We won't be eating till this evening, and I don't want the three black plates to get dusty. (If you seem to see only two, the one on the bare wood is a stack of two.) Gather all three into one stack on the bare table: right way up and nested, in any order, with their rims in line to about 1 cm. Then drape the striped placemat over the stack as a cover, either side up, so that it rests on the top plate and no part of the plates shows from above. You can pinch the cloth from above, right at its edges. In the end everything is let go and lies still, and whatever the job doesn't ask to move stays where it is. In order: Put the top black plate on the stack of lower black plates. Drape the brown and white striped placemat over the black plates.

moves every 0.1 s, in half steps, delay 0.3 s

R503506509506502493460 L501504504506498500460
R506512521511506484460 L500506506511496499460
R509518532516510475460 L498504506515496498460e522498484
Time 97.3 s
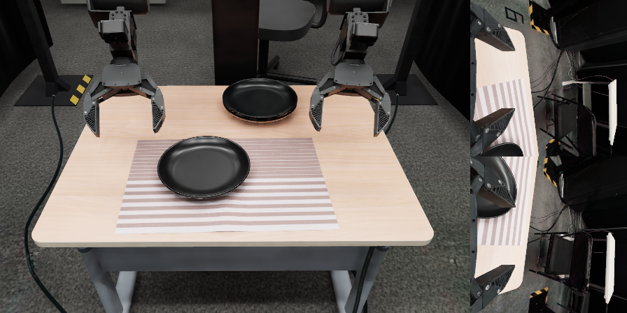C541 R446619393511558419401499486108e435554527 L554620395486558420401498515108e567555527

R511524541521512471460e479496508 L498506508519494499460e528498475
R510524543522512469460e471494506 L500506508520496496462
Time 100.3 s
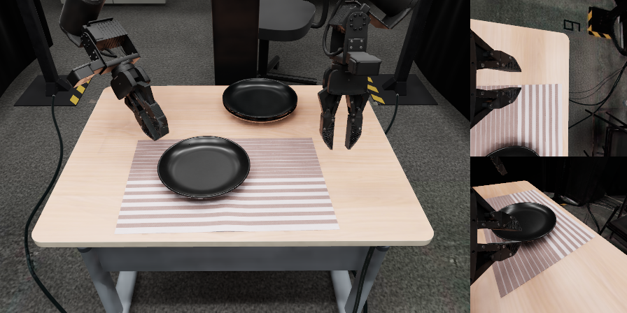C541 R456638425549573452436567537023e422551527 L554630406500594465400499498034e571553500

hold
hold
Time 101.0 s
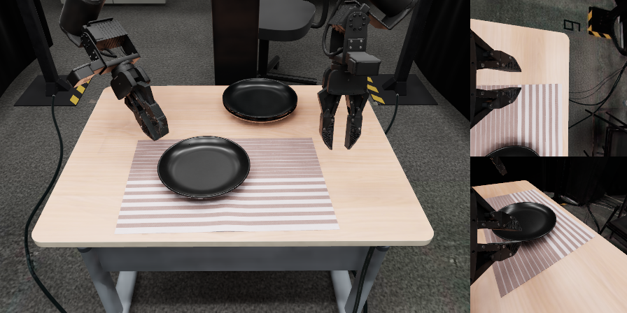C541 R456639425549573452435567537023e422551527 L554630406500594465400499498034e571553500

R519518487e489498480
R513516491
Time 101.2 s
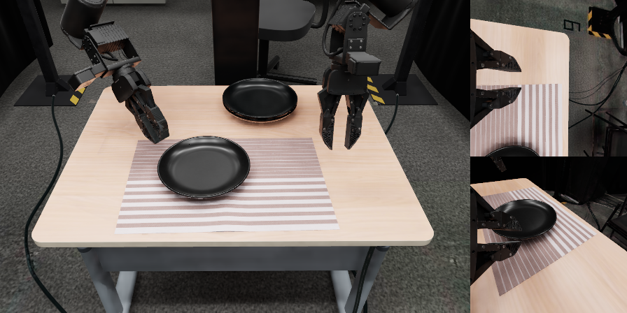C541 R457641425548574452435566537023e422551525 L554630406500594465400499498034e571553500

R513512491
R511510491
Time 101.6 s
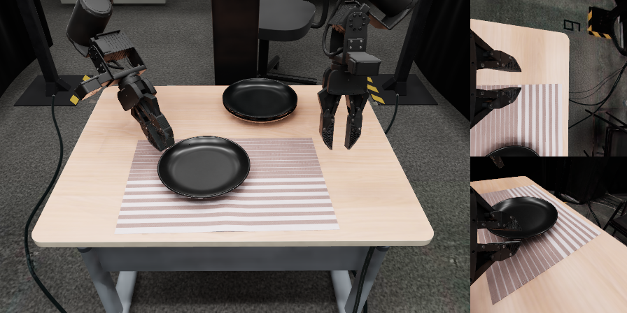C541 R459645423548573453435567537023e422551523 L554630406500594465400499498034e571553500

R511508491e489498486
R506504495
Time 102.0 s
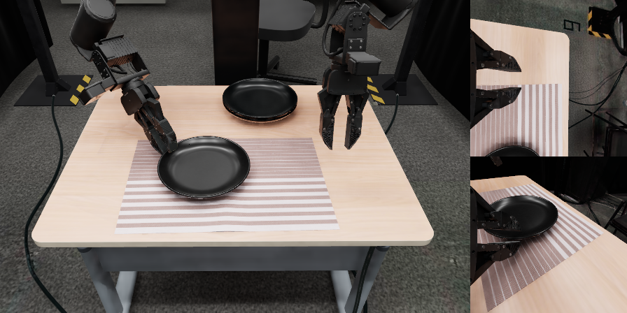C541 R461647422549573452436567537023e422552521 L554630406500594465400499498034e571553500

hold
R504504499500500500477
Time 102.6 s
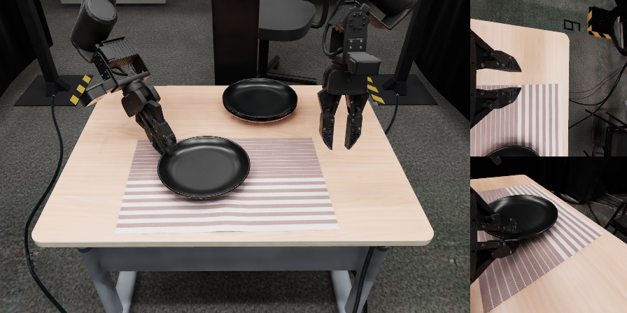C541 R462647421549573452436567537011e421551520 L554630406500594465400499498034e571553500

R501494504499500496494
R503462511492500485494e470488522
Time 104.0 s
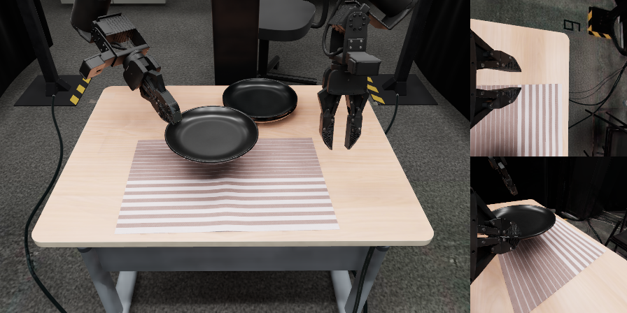C541 R466631430558561447446578531004e415547534 L554630406500594465400499498034e571553500

R501496498
hold
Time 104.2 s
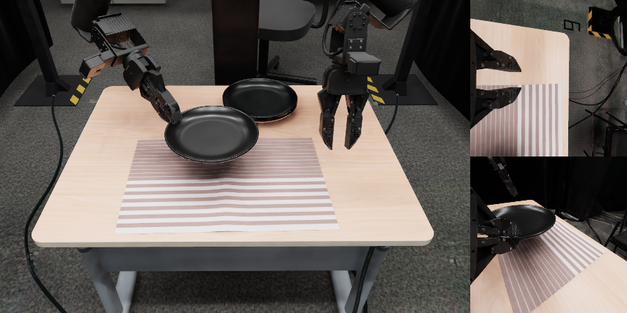C541 R466630430559561446446579530004e415547534 L554630406500594465400499498034e571553500

hold
hold
hold
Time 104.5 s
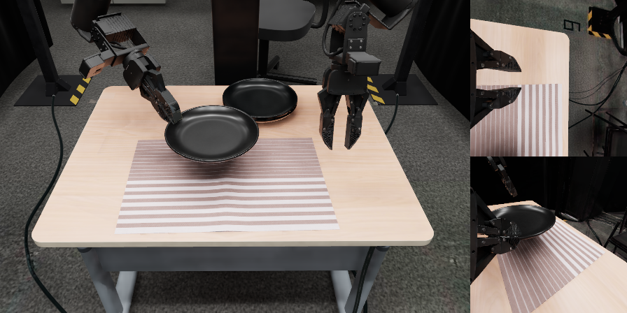C541 R466630430559561446446579530004e415547534 L554630406500594465400499498034e571553500

R508500515502498501496
R515500527502494501496
R527500550502492501496
R534500567501488502496
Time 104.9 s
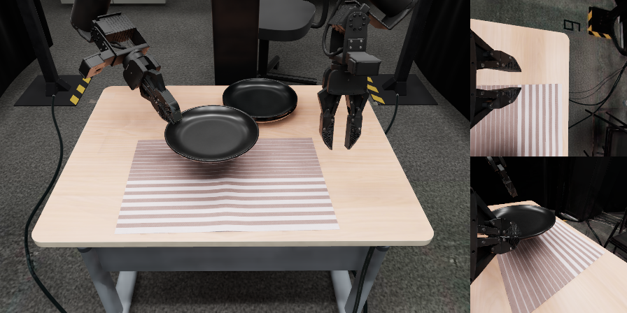C541 R466630430559561446446579530004e415547534 L554630406500594465400499498034e571553500

R538500576503488505496
R536500574501488504496
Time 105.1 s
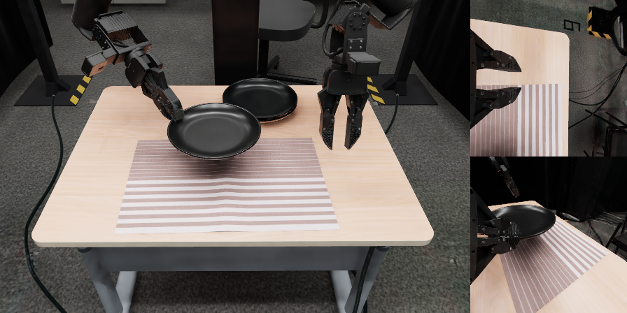C541 R468629434560561448445579529004e415546537 L554630406500594465400499498034e571553500

R536500574501488502496
R534500573503488503496
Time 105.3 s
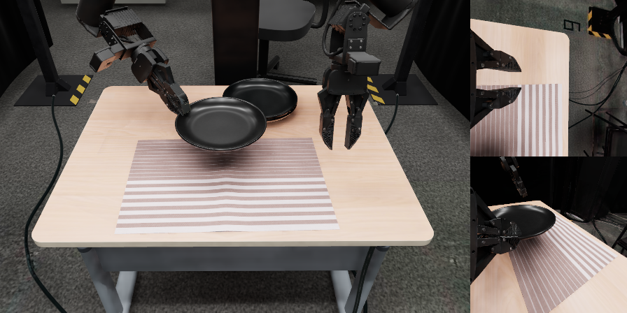C541 R471629439561562450444578528004e415545540 L554630406500594465400499498034e571553500

R535500571503488503496
R537500572501488502496
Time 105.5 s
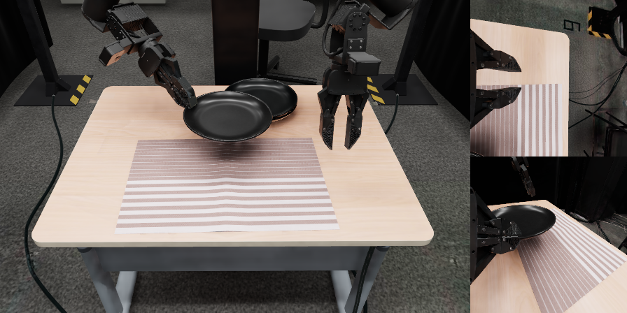C541 R474629445562563452442577526004e415543544 L554630406500594465400499498034e571553500

R536500574501490502496
R536498574503490503496
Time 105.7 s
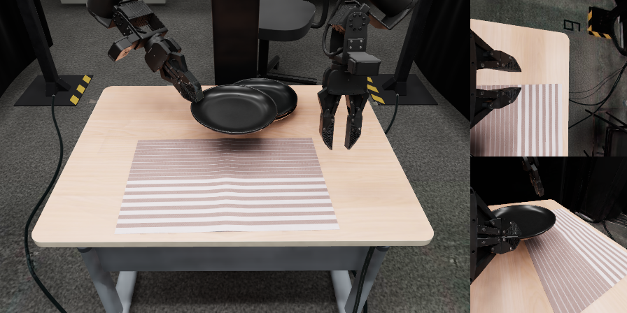C541 R479629453563564456440576523004e414541548 L554630406500594465400499498034e571553500

R538498574503488503496
R537498572501488502496
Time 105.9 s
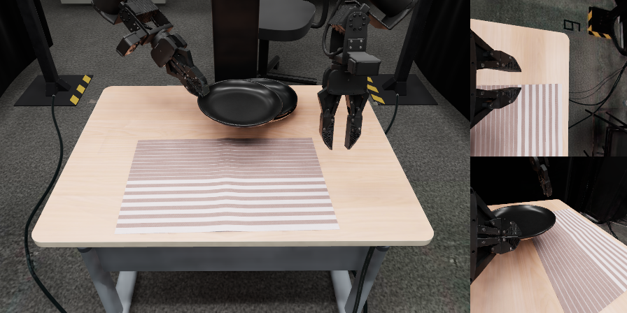C541 R481628458564564457438576522004e414540551 L554630406500594465400499498034e571553500

R536502574501488502496
R535506571503488503496
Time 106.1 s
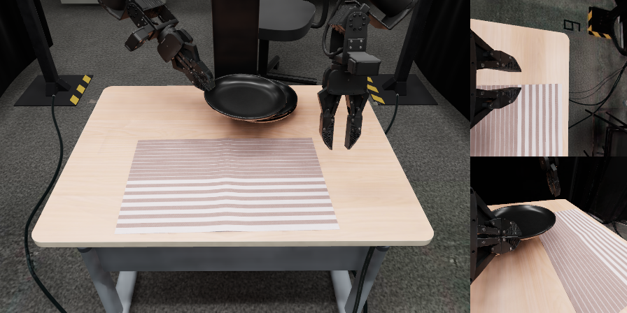C541 R486628467565566461436574520004e414538555 L554630406500594465400499498034e571553500

R532506562503490503496
R522506544501494502496
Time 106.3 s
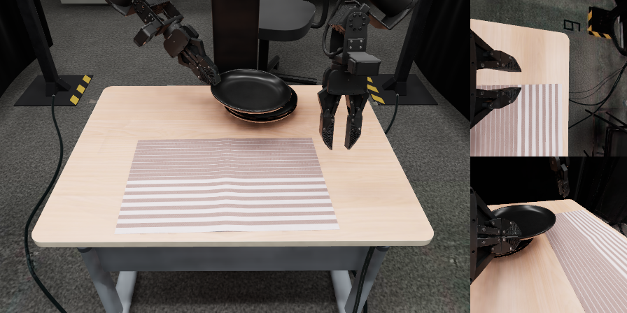C541 R489628473565566463435574517004e414536557 L554630406500594465400499498034e571553500

R514516529
R509524517
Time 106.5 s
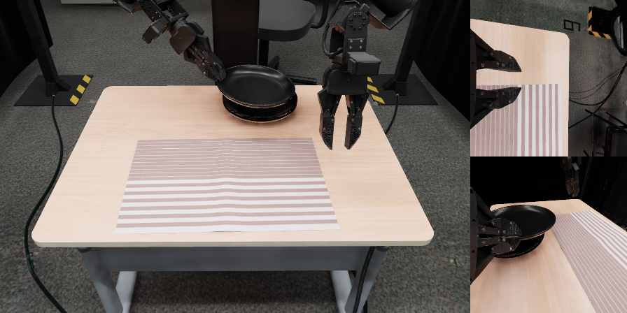C541 R491629478566567466434573516004e415535559 L554630406500594465400499498034e571553500

R507528512
R506522508500498500496
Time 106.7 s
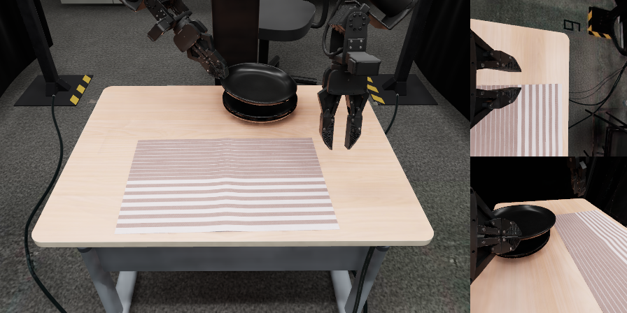C541 R493630482566568467433573515004e415534560 L554630406500594465400499498034e571553500

R505518506
R505516506
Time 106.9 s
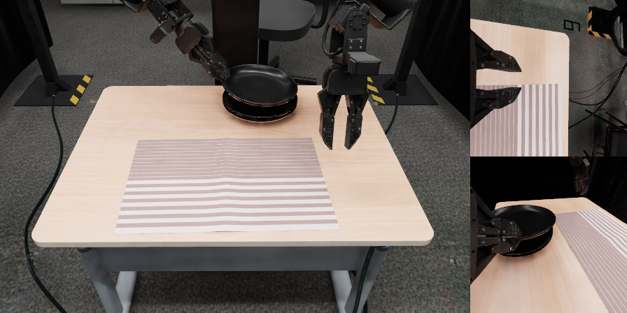C541 R493633483566568467433572515004e416535560 L554630406500594465400499498034e571553500

R505516506
R504516507
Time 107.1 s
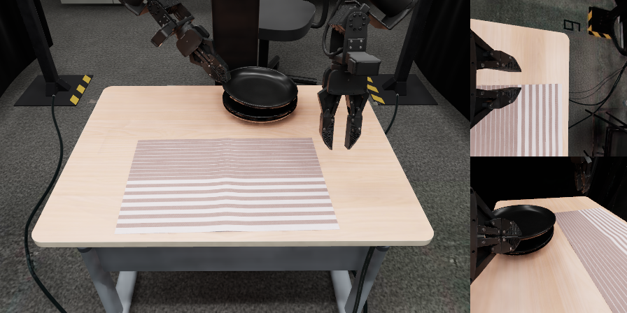C541 R494634483566568467433573515004e416535559 L554630406500594465400499498034e571553500

R503514505
R503508503
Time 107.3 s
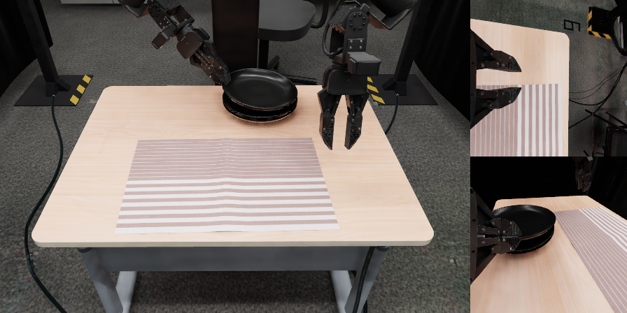C541 R494635483566568467433573515004e417536559 L554630406500594465400499498034e571553500

R503502503
R503500503
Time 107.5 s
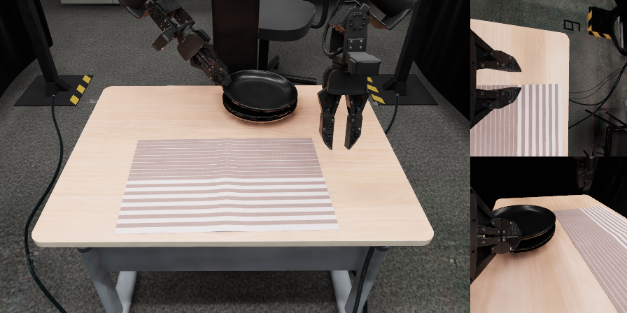C541 R494637484566568467433572515004e417536559 L554630406500594465400499498034e571553500

R503502503
hold
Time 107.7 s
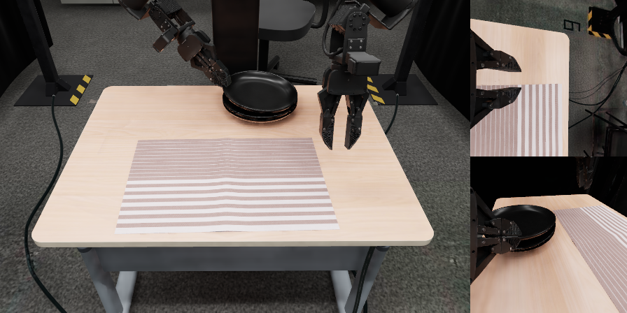C541 R494637484566568467433572515004e417536558 L554630406500594465400499498034e571553500

hold
hold
hold
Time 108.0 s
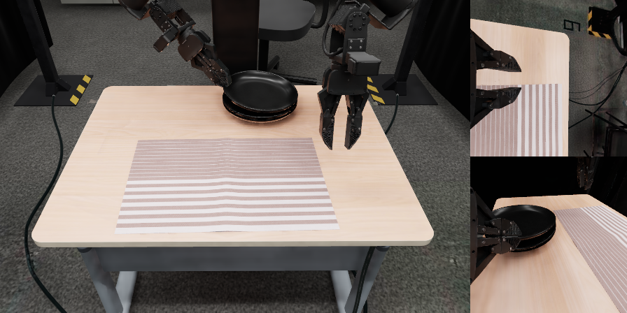C541 R495637484566568467433573515004e417536558 L554630406500594465400499498034e571553500

R498500499500498500531
R498500501500498500530
R493500504500498500525
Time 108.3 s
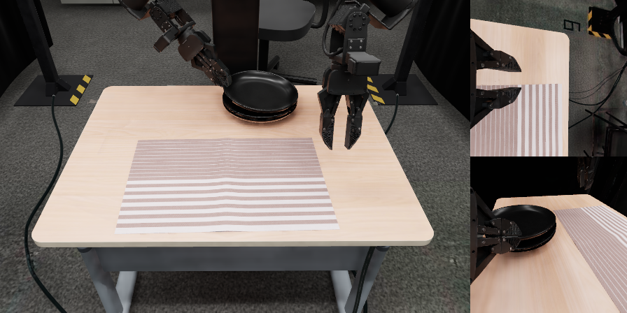C541 R495637484566568467433572515004e417536558 L554630406500594465400499498034e571553500

R491498503500500500510 Le525494495
R477492506 Le531492493
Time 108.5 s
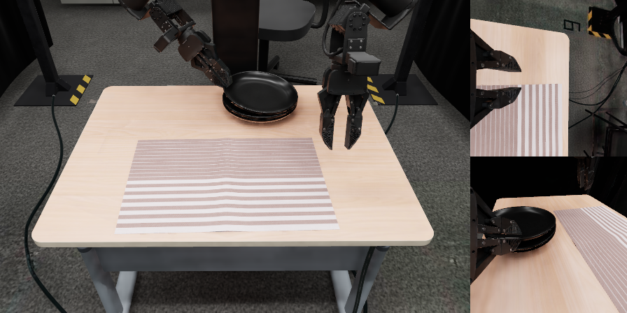C541 R495637484566568468433573514023e417537558 L554630406500594465400499498034e571553500

R469484505 L506502500
R452484498501498504500 L494506500
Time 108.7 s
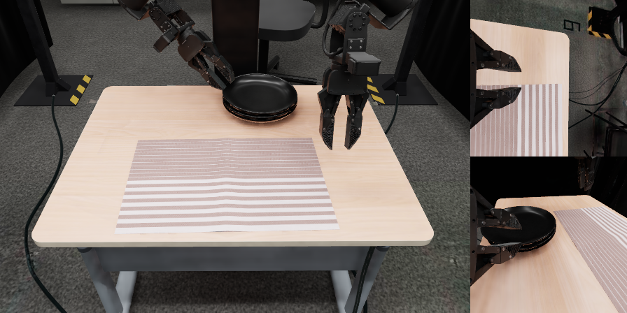C541 R494637484567567468433573514031e417536558 L554630406500594465400499497034e572552500

R447486490502498509500 L491510502
R446496463500498515500 L493514504e523492492
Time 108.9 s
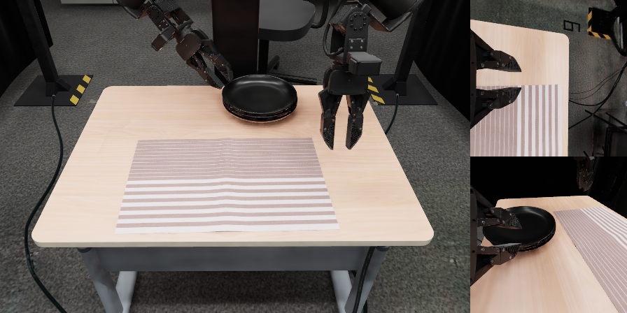C541 R492636484567567467433573514033e415535559 L555630406501594465400500498034e574552500

R455504447497496516500 L491514503e526490491
R460504432495496517500 L499516504
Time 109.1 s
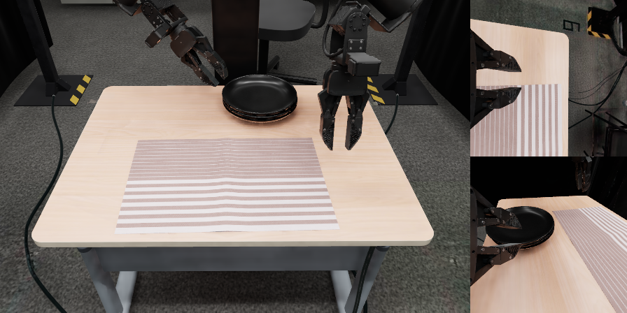C541 R487634483565569468431571514033e412534559 L554631406500594465400499498034e574552499

R459504429496496520500 L497516503
R461504428497496518500 L497516503
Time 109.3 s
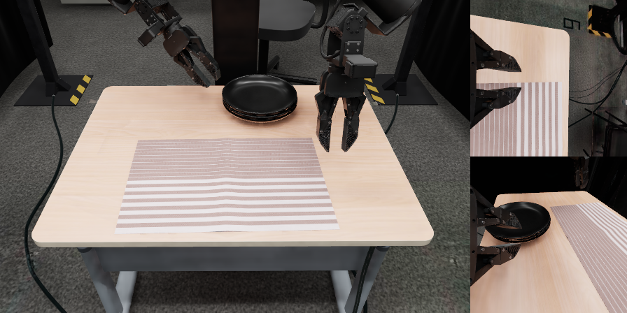C541 R484634481562572469428568514033e411534557 L553632406500594465400499498034e575551499

R461504428497496518500 L496516505
R459506429496496520500 L494516505
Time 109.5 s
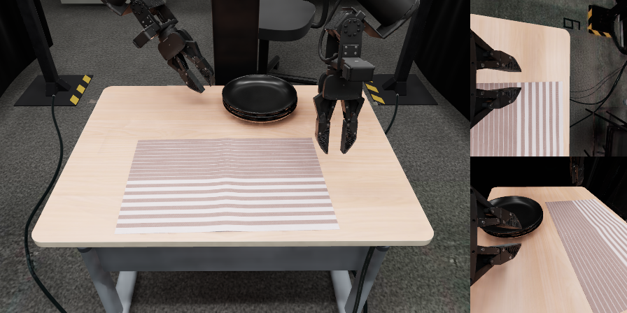C541 R479635473557576469423562512033e410536553 L552634406500594465400499498034e576551499

R459504429496496520500 L494516505e515494492
R459504429497496518500 L494516505e516492490
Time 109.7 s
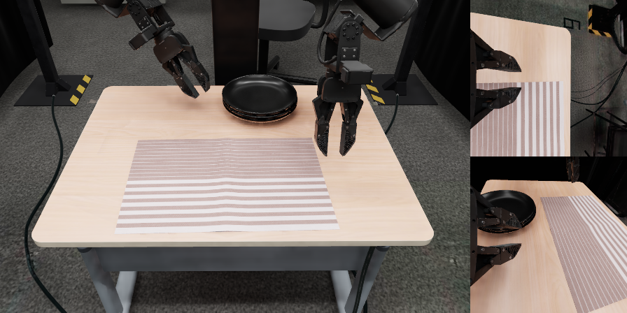C541 R475636466553579469419558510033e410539548 L552635406500594465400499498034e576551499

R459506429497496518500 L503516505
R459506429498498520500 L500516506
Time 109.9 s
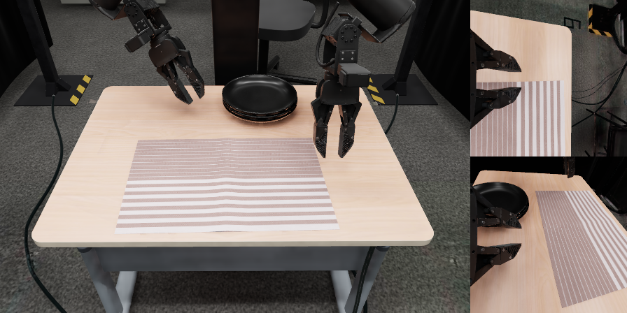C541 R472636460548582469415552508033e410541544 L550637406499594465400499498034e576551498

R460506432499498518500 L501516504
R466504431497496516500 L499518504
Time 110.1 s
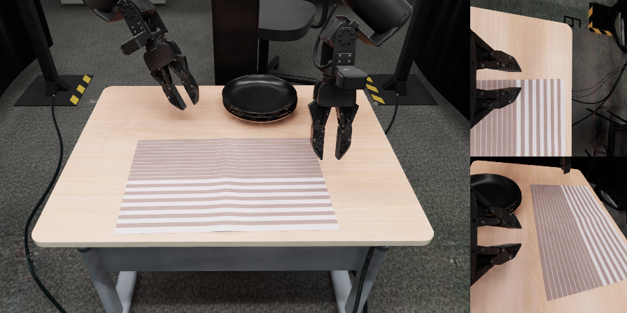C541 R469637455544584469413548507033e410542540 L550638406500594465400499498034e577551498

R463504430497496518500 L499518504
R463504430496496520500 L500518506
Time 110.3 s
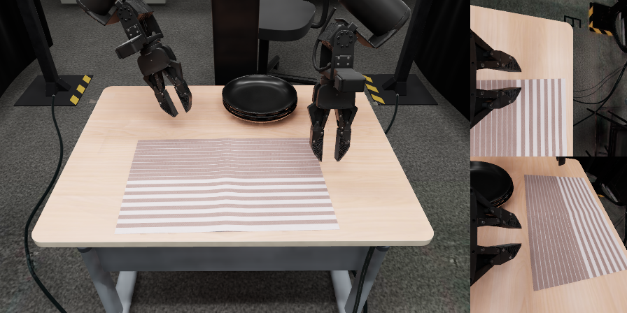C541 R465638448538587469409542506033e410544535 L550639406500594465400499498034e576551498

R462504432498496520500 L500518506
R464506433499496518500 L500518506e514492489
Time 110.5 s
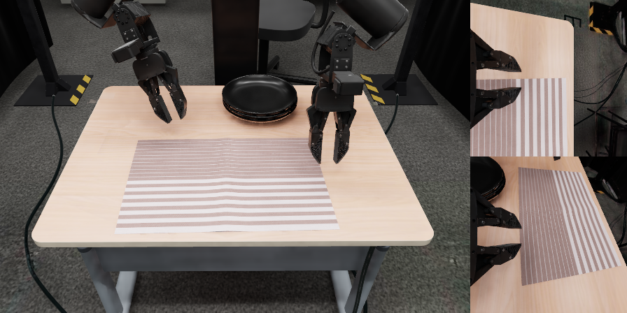C541 R460638440532589469407535504033e411546528 L549641406500594465400499499034e576551497

R463504430497496518500 L501518504e514492488
R462504432497496518500 L509518505
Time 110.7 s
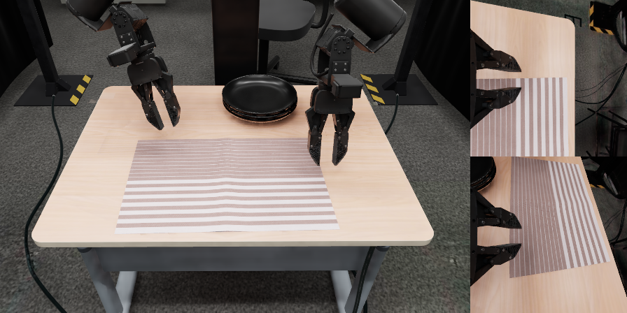C541 R458639435528591468405530503033e411547523 L549642406500594465400499499034e576551497

R462504432499496518500e518506441 L509518505
R464504433499496518500e520504439 L507518504
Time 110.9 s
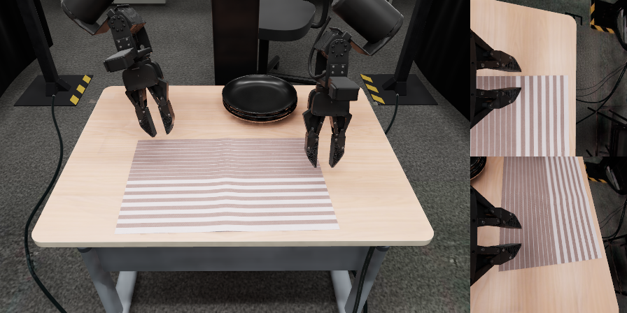C541 R454640429523592468403524502033e412548517 L547643406499593464400498499034e576551496

R467506429497498518500 L505518506
R465510435497498518500 L507518506
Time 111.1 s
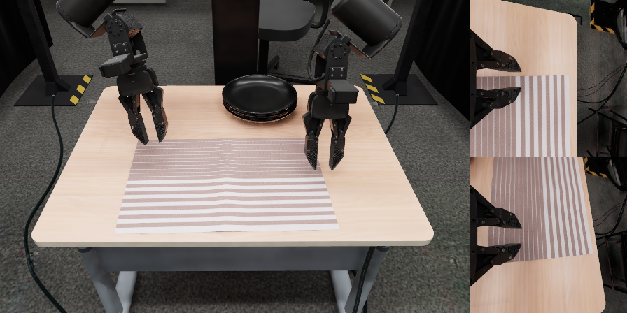C541 R449641421515593468401516500033e413548510 L548645406500594465400499499034e576550496

R472508446498498514500 L507518506
R479504458499498510500 L507514504
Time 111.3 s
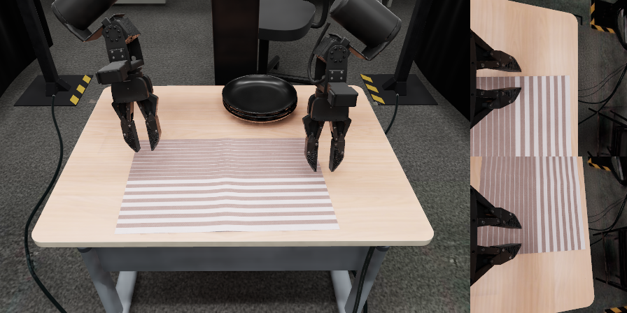C541 R446641416511594467401512499033e415548506 L548646406499593465400499499034e576550495

R487516475500498506500 L507510504e514492489
R491524487 L509508505e516492490
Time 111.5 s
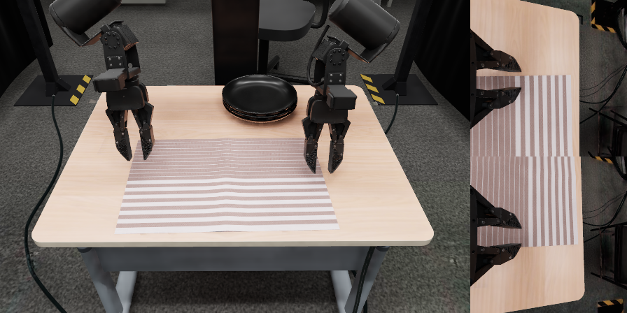C541 R443642410506594466400506498033e416548501 L548648406499594465400499499034e576550495

R493526494 L515510505
R493520494499500504500 L515510507503496497500
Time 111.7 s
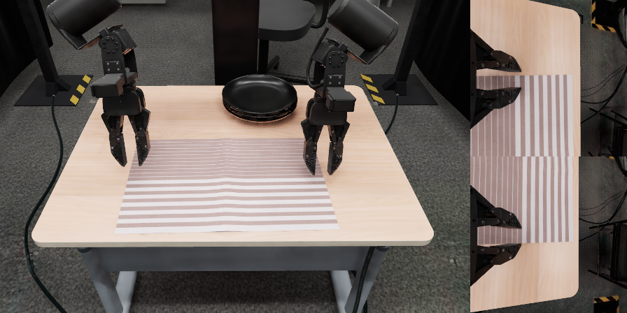C541 R441643406503594466400503497033e417547496 L546649406499594465400498499034e576550494

R493516494 L513508506
R496516499 L509506505
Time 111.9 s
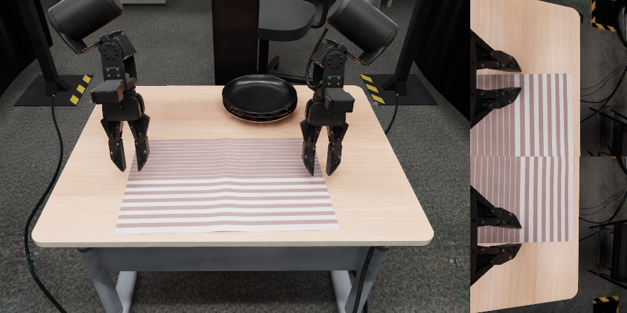C541 R441645405503594466400502497033e418547495 L547649406499593464400499499034e576550494

R495514496 L511508505
R495514496 L511508505
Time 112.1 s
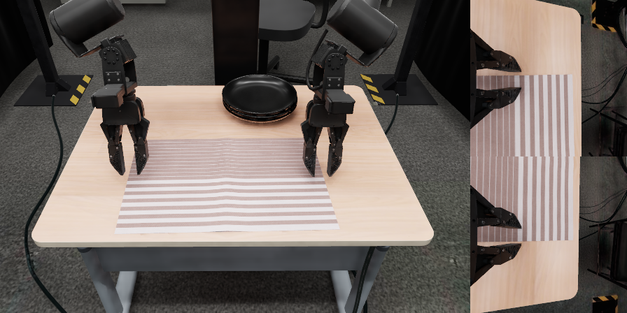C541 R441648405502594466400501497033e419547494 L547650406500594465400499499034e576550493

R495512496 L511506505
R494508498 L509504505
